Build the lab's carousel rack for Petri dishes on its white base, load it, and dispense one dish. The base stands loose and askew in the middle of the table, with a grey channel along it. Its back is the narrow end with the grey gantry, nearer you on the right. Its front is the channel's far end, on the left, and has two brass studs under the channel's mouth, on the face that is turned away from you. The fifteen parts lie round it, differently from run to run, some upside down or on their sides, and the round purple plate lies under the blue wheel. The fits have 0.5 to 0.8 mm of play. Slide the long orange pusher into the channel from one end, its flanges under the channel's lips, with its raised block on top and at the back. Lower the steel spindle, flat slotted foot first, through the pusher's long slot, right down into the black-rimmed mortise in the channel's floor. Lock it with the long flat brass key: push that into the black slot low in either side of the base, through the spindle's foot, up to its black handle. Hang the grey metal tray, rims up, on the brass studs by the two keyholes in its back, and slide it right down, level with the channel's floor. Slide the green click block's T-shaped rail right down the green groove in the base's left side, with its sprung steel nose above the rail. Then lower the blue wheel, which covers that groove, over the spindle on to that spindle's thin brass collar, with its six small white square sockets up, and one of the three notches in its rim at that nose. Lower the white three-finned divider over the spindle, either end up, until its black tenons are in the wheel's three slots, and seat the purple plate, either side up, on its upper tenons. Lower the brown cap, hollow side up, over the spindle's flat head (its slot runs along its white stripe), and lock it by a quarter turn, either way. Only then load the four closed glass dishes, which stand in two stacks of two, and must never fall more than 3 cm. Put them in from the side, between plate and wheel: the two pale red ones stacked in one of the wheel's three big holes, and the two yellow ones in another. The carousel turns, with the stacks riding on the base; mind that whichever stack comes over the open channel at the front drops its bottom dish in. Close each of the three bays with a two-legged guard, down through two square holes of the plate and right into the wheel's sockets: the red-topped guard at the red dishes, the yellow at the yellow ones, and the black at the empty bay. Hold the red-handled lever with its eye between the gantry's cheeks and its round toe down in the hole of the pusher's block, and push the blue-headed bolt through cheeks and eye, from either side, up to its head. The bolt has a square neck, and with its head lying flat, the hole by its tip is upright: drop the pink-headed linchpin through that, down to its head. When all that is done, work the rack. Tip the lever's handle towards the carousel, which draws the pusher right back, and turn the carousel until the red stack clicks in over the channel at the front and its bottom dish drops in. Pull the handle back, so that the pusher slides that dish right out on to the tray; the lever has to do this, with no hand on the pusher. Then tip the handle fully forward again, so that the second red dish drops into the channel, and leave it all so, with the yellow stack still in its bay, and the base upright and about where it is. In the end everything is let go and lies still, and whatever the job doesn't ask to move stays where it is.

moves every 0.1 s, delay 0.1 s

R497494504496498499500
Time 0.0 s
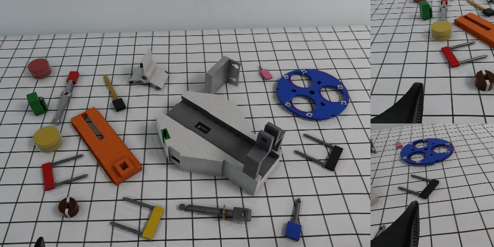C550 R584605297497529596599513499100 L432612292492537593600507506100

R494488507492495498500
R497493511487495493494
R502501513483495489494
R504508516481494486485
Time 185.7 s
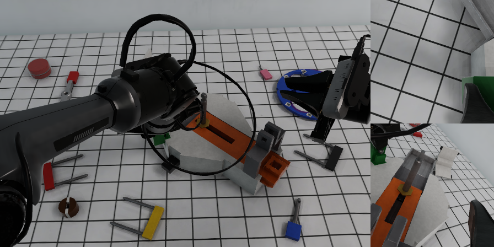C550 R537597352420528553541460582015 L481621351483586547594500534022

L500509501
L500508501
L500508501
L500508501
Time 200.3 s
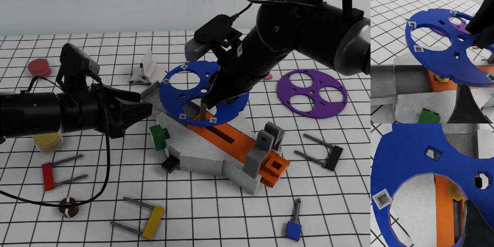C550 R508605356462587532565500576024 L480597344580538547557475422033

R500500501500500501505
R500502501
R500501501
R501502500
R501504500
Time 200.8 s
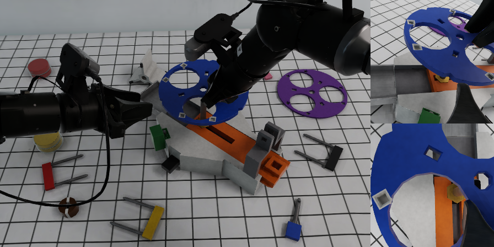C550 R508605356462586533565500576024 L480597344580538547557475422033

R501505499
R501507499
R501508499
R501508499
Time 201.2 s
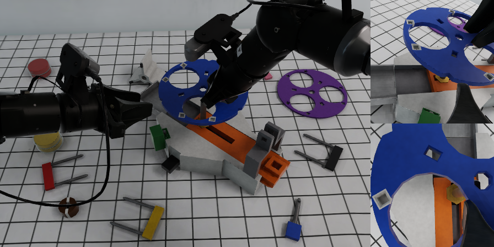C550 R508605357462586533565499576024 L480597344580538547557475422033

R501509499
R501512498
R501515498
R501513498
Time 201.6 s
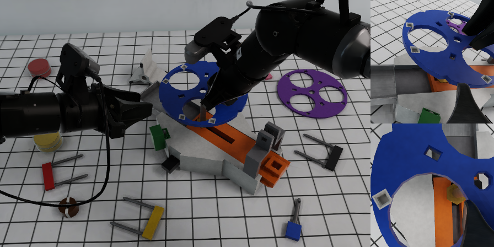C550 R508607357462586534565499576024 L480597344580538547557475422033

R501512498
R500512499
R500513498
R500513498
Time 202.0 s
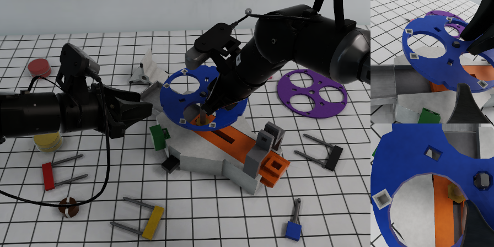C550 R508610357462586533565499576024 L480597344580538547557475422033

R500513498
R500510498
R500509498
R500509498
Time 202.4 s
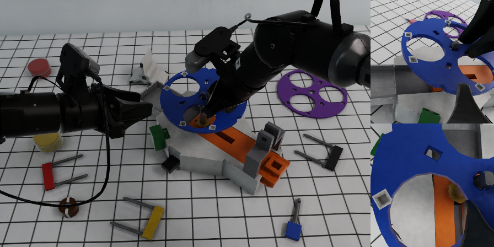C550 R508611357462586534565499576024 L480597344580538547557475422033

R500508498
R500508498
R500508498
R500507498
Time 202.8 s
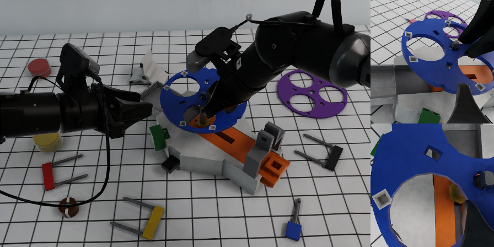C550 R508611357461586534565499576024 L480597344580538547557475422033

R500507498
R500507498
R500507498
R500507498
R500507498
R500507498
R501506498
R501506499
R500504499
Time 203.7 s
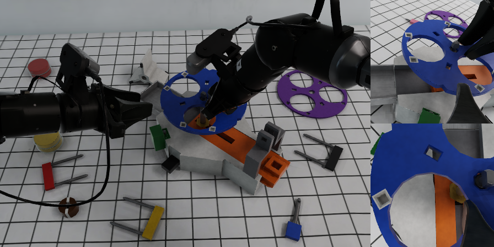C550 R509613356462587532565500576024 L480597344580538547557475422033

R499493500
R499486501503500501500
R499486502503500501500
R500488502
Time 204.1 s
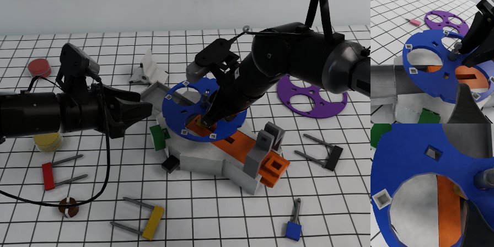C550 R509615356463587531565501576024 L480597344580538547557475422033

R500492502
R500495501
R500498501
hold
